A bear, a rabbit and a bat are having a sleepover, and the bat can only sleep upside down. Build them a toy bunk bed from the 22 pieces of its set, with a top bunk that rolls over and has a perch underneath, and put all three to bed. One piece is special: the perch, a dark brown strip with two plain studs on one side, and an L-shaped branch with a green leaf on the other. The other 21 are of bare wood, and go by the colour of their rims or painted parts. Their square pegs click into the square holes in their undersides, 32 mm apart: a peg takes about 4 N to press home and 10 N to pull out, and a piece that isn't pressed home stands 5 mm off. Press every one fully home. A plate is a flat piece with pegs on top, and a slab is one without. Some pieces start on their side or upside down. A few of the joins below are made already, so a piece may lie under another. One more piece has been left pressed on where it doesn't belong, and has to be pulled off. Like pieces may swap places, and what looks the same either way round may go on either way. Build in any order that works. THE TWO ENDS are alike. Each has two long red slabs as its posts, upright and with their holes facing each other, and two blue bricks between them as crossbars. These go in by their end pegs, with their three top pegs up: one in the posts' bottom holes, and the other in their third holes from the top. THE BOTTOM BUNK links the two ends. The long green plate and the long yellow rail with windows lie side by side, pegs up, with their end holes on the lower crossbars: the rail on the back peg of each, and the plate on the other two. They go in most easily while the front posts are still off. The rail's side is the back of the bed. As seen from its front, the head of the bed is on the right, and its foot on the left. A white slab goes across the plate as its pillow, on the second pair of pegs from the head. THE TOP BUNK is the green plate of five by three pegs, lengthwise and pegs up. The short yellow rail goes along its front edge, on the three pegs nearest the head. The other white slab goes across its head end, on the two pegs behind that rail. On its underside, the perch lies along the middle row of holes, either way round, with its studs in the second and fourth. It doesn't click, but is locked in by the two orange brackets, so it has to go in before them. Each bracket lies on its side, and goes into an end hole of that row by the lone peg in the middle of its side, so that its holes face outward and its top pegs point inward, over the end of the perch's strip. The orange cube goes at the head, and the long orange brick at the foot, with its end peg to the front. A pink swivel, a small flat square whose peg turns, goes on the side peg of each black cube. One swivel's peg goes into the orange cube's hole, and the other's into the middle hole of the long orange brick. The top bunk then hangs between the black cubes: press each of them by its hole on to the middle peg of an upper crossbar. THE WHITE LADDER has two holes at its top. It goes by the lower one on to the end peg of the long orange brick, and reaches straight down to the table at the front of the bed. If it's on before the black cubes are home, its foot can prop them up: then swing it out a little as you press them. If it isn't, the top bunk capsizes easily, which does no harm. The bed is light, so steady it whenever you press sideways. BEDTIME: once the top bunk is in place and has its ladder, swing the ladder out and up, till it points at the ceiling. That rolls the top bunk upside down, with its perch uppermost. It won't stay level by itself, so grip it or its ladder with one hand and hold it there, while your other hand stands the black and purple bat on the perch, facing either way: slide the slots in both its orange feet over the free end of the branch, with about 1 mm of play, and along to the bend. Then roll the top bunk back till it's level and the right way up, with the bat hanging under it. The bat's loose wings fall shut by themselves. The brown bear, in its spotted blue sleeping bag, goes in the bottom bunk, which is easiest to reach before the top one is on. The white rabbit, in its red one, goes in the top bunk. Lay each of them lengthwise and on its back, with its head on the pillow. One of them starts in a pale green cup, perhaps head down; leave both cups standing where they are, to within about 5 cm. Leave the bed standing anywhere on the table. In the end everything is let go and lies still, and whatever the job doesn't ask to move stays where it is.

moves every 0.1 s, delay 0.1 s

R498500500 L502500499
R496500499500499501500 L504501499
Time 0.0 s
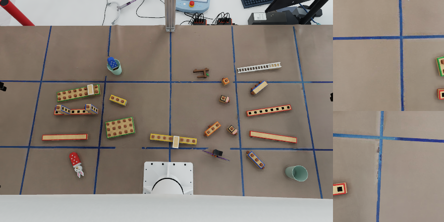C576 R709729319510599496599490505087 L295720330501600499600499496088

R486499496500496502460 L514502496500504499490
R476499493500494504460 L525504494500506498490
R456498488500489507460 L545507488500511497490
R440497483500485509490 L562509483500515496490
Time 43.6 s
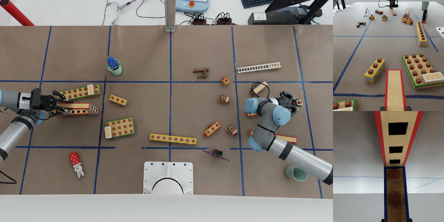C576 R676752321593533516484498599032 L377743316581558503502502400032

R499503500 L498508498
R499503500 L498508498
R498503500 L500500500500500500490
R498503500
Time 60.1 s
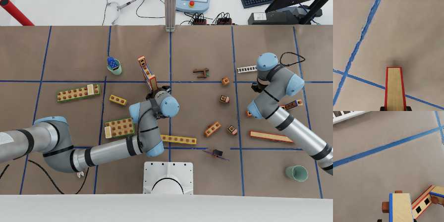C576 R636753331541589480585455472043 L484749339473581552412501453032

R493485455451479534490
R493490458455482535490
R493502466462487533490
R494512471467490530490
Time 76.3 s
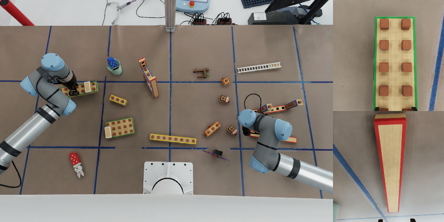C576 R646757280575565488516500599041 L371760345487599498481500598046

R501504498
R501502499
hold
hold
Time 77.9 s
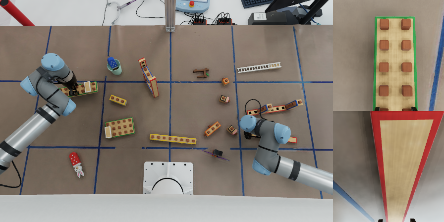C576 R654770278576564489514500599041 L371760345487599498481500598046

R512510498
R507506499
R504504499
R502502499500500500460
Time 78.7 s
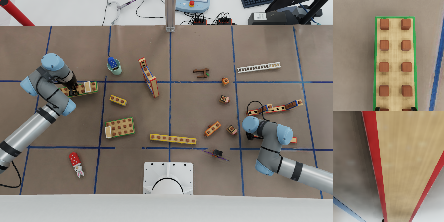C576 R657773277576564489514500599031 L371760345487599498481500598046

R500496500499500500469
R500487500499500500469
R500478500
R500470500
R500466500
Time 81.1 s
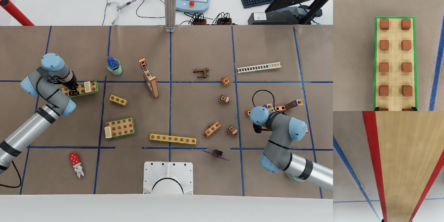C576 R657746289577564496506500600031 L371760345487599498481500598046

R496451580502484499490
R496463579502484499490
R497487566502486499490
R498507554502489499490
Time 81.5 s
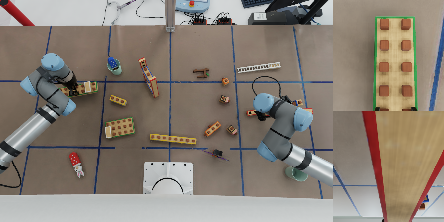C576 R656733307577563507493498600031 L371760345487599498481500598046

R498521536501492499490
R499528522501495500490
R499525512
R499520506
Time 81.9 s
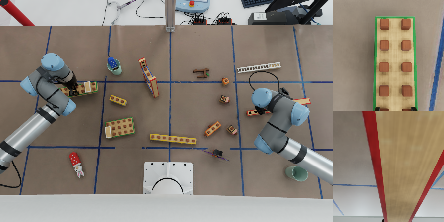C576 R656736317577563513485497599031 L371760345487599498481500598046

R499514503
R499509501
R499505500
R499503500
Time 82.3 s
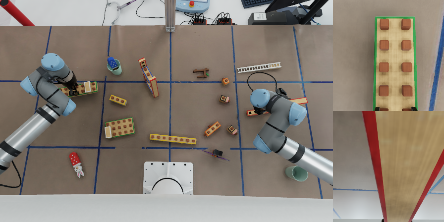C576 R656740318576563514484497599031 L371760345487599498481500598046

R499502500
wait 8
R501500500
hold
R502501500
R502502500499500501490
R503503500
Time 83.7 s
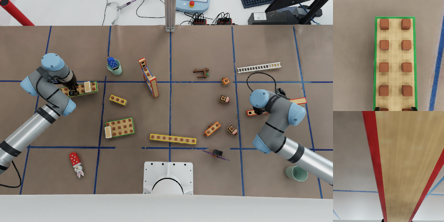C576 R656741319576563514484497599031 L371760345487599498481500598046

R504503500498501502490
R504503500
R504503500
R503503500
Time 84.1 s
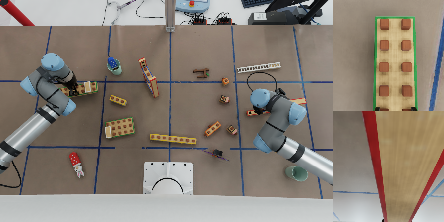C576 R656742319575564513484498599031 L371760345487599498481500598046

R503503499
R502502499
R502502499
R502502499
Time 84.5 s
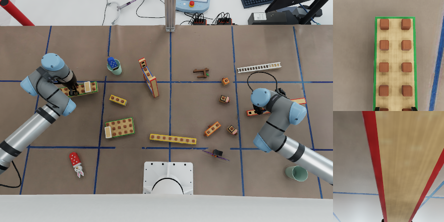C576 R656742319575565513485498599031 L371760345487599498481500598046

R502503499
R502503499
R502504499
R501503499
R501503499
R501502499
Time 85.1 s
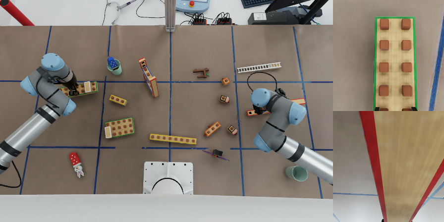C576 R656743319575565513485498599031 L371760345487599498481500598046

R501502499
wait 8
R501501499
R501500499
R501500499500499500490
R500500499
R500499499
hold
R500500499
R501500499500500499490
hold
R501501499500500498490
hold
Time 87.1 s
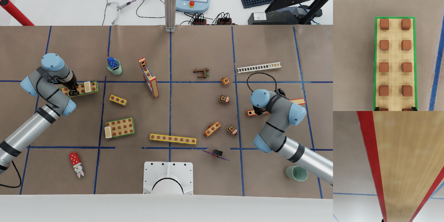C576 R656743319575564514484498599031 L371760345487599498481500598046

R500502500500500497490
hold
hold
hold
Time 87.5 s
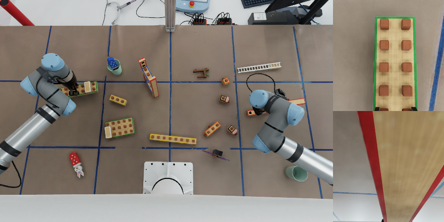C576 R656744319577563514484498599031 L371760345487599498481500598046

hold
hold
hold
hold
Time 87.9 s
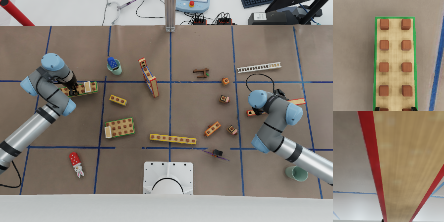C576 R656744319577562514484498599031 L371760345487599498481500598046

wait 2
R501500500500500499490
R500501500
R500502500499501499490
R500503500
R500504499
R500504499
R500504499
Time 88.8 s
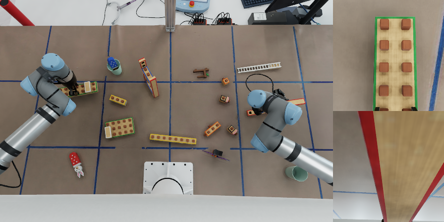C576 R657744319578562513485499599031 L371760345487599498481500598046

R499504499
R499505499
R499505499
R499504499
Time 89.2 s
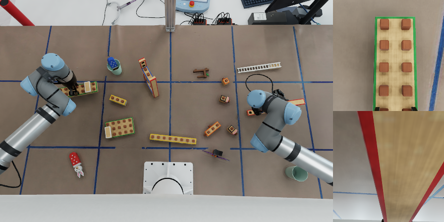C576 R657745318578561512485499599031 L371760345487599498481500598046

R499504499
R499504499
R499504498
R499504498
R499504498
R499504498
R499504498
R499504498
R499504498
R499504498
R499504498
R499504498
R499504498
R499504498
R499503499
R500502499
R500501500
R500500500500500500490
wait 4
R500499500
R500498500
R500492500
R500487500
R500475500
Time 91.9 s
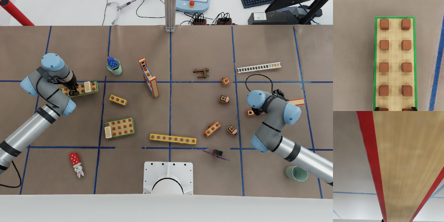C576 R657745319578561513485499599031 L371760345487599498481500598046

R500466501
R489457505504501504490
R479450509508502507490
R459452516515504514490
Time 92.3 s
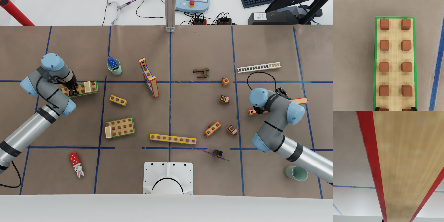C576 R656738319578562513485498599031 L371760345487599498481500598046

R444455522520506520490
R429462528524508525490
R419469532526509528490
R412476535526511530490
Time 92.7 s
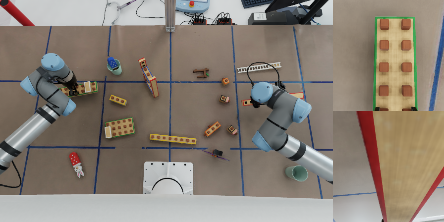C576 R644727324569570520491482598031 L371760345487599498481500598046

R407482536526512531490
R405487536525514532490
R403491537523515533490
R403495537522516533490
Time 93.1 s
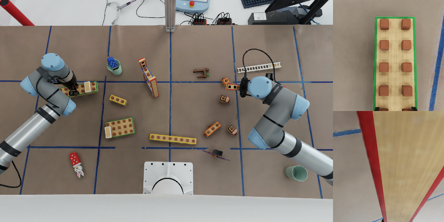C576 R622723332552580530508460591031 L371760345487599498481500598046

R403498537520516534490
R402501537518517534490
R401504537516517535490
R401507536514517535490
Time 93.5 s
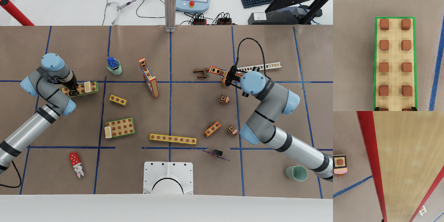C576 R599722341534586539532450581031 L371760345487599498481500598046

R402510536513517536490
R403513536511517537490
R403516536510517537490
R404520535508517538490
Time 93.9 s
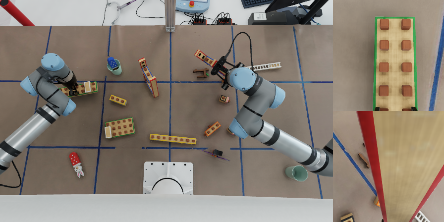C576 R576725350514588546557455569031 L371760345487599498481500598046

R405523535506516539490
R408530533504515539490
R411535532503514539490
R422542527501512535490
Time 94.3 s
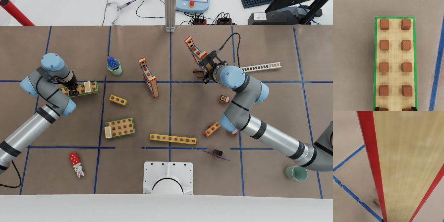C576 R553731359493586551578473557031 L371760345487599498481500598046

R433548523500510532490
R452547516500507523490
R469545510500504516490
R482535506500503509490
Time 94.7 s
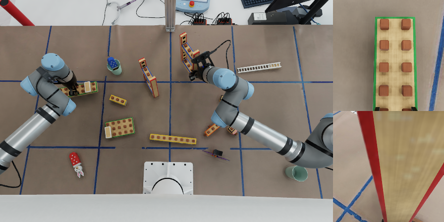C576 R537742365475581553587495549031 L371760345487599498481500598046

R490525503500501505490
R495515502
R497508501
R498503501
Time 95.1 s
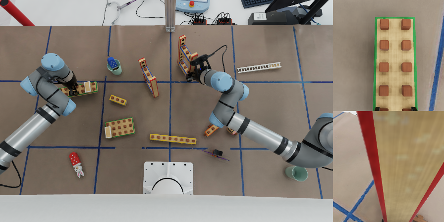C576 R534749366471580553588500548031 L371760345487599498481500598046

hold
hold
hold
hold
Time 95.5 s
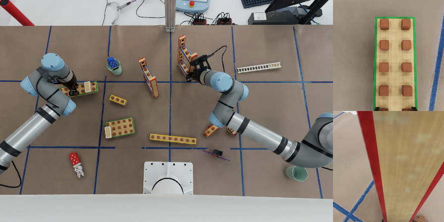C576 R534750366471579553588500548031 L371760345487599498481500598046

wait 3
R500500499 L501498500
R500501499 L502497500
R500504499501501500490 L507487501
R501507499 L512477502500499499490
R501510499 L522459504501498498490
R501512499502501500490 L531444506501498497490
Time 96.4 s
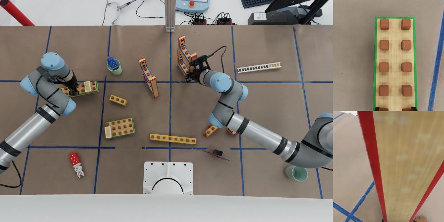C576 R533750366471579554588500548031 L372758345487599497481500598046

R502513499 L542429508502497495490
R502512500 L551419510503497494490
R502510500 L559413511503496494490
R502508500 L564410512503496493490
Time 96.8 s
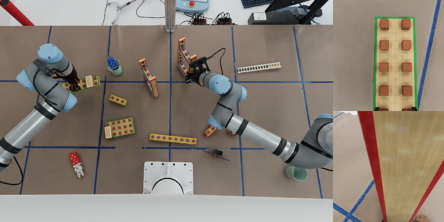C576 R533752366471578555588499547031 L381743346490600499479499598046

R502505500500500500514 L568411513503496493490
R502504500500500500508 L572412513504496492490
R502503500500500500508 L575414514504495492490
R502502500500500500508 L578416514504495492490
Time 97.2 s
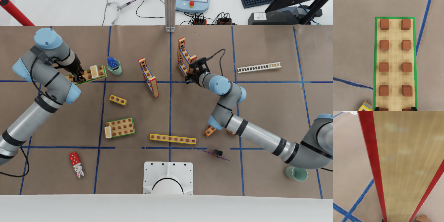C576 R533753366471578555588499547032 L398722350496600501475498597046

R503502499500501500507 L582420515504495491490
R503502497 L584423515504495491490
R506502493 L588427516504495490490
R508501489 L590431517505495489490
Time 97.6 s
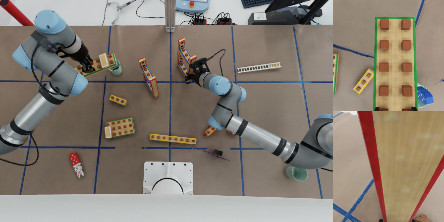C576 R533753366471578556588499547039 L417703353503600504471497596046

R513499479 L594437517505495488490
R517498471 L596442518505494488490
R522497456499498498486 L600449519505494487490
R525496443498497497486 L603456519506494486490
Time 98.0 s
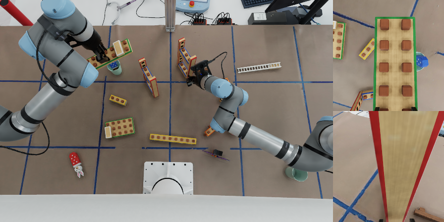C576 R535753362471578556588499547039 L439687357512599509466496594046

R519495427496491492486 L606465519506494485490
R512495415494485488490 L608472519506494484490
R500496406492479484500 L609483519507494482490
R491497401491474482500 L610491519507495481490
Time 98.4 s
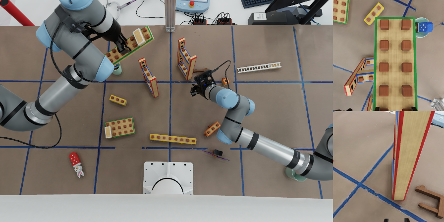C576 R539752346472581552585496552025 L464678362524596515461496592046

R483498399490471481500 L608504519508495480490
R478499399489469481500 L607514519508495479490
R474499400488467482500 L599525517508495479490
R472499400488465482500 L592533516507495479490
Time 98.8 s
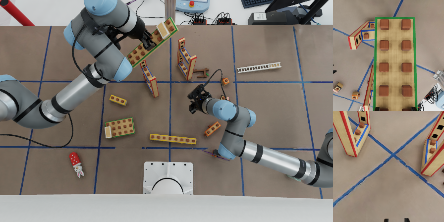C576 R535751322475589539570489571025 L490678367538590522456496590046

R469499401487464484500 L575534512506496482490
R468498402487463485500 L560533509505497485490
R469498407487464487500 L541526505503498489490
R470498411487465489500 L527519503502499493490
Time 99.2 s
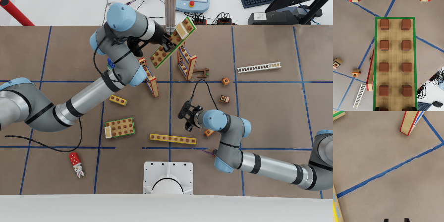C576 R528751298479595522544489589025 L509686371550582528453498588046

R474499425488470491500 L516512501501499496490
R479499438490474493500 L509507500
R485499456492481495500 L505503500
R490500471495487497500 L504501500
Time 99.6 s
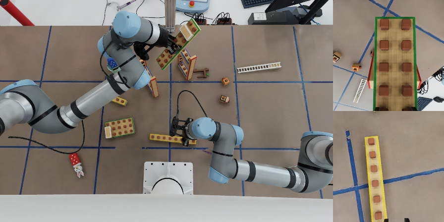C576 R521750280483598507519496598025 L513689371553579530452499588046

R494500483497492498500 L503500500
R497500491498496499500 L502500499
R499500495 L502500499
R500500497 L502500499
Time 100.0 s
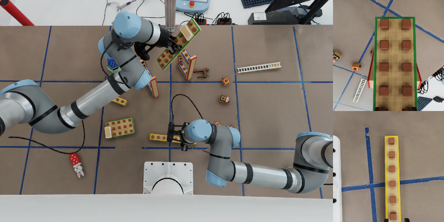C576 R519750274484599503511499599025 L514690371553579530452499588046

hold
hold
hold
hold
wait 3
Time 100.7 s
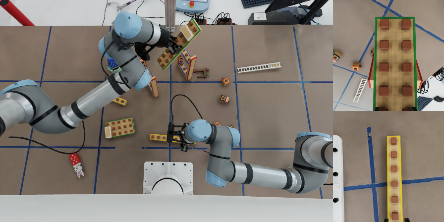C576 R519750274484599502510500599025 L514690371554579530452500588046

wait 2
R499502501 L499501499
R498503501 L498502497
R493509501 L497511498501501500490
R489515502 L497520499
R484524502 L497533502503501496490
R482532502 L497545505505500492490
R483536502 L493557504505500491490
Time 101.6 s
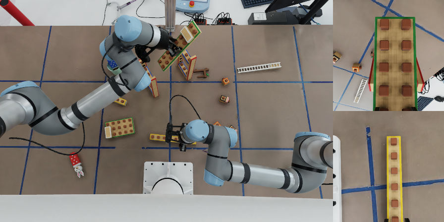C576 R517754274485599502510500599025 L514693371555578531452499588046

R486538501 L489565503504500492490
R490534501 L483567497500500499490
R492530501 L478565493497500506490
R495522501 L475559489493500512490
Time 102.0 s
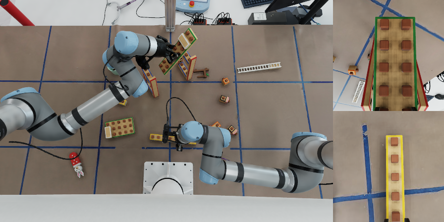C576 R514762274485599502510500599025 L512707371559574533452499588046

R496515501 L473553487491500517490
R497509500500500500494 L473547485489500520490
R498505500500500500494 L473542484488500522490
R498503500500500501475 L475536484488500522490
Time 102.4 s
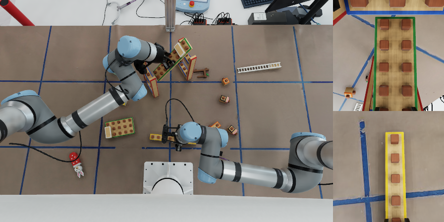C576 R513766274485599502510500599025 L506721369549582528452499588046

R499502500500500501475 L478532485488500521490
R499501500500500501479 L481528486488500520490
R500501500500500500481 L482525487489500519490
R500499500500500500486 L484523489489500518490
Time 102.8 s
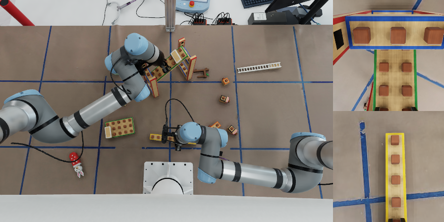C576 R512767274484599502510500599014 L501729365533592519452499588046

R501497500500500500486 L485522490490500517490
R501488500500500500486 L486521491490500517490
R501479500 L487521492490500517490
R500471500 L489521493489500519490
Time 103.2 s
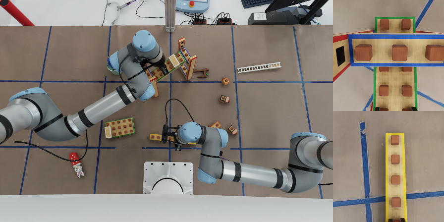C576 R512766274484599502510500599013 L497735363519597511452499588046

R500466501 L490521495488500521490
R499470501 L497520501488500521490
R499476501 L504518506488500522490
R499484501 L514518512490500518490
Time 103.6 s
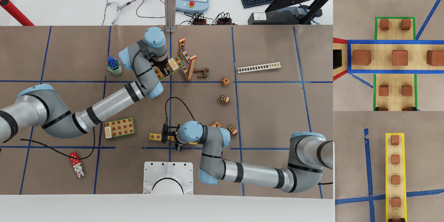C576 R513759274484599502510500600013 L495740362503600502452499588046

R499490502 L523518515492500515490
R499494502 L526524513494500510490
R499496502 L526530509496500506490
R499498501 L522536504498501503490
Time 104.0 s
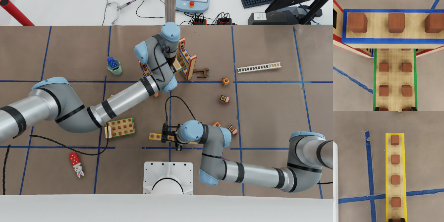C576 R513756274484599502510500600013 L500745365489599495452499588046

R499498501 L519539500
L514536498
L511532497
L507524497
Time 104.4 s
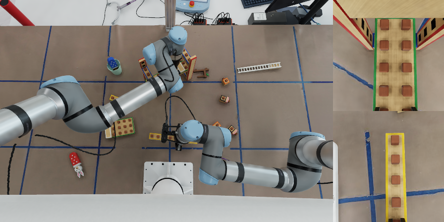C576 R512756274484599502510500599013 L504754366488599494453500588046

L505517498
L503510498
L502506499
L501503499
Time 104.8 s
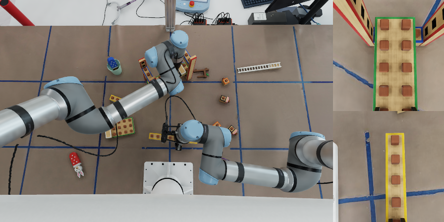C576 R512756274484599502510500599013 L506758365488599494453500588046

hold
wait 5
L501501498500499500490
L502502497
L502502496
